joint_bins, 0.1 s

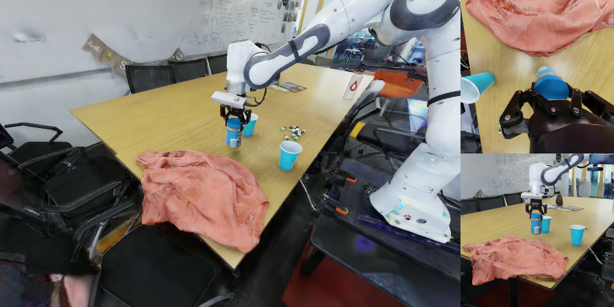R joints -22 34 35 -98 -25 125 103, 663 94 154, 0 0 -100, 99 14 0, 75. Camera 257 697 565, 45 -65 -61, -80 -60 4

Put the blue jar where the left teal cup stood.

131 135 126 140 127 124 123 100
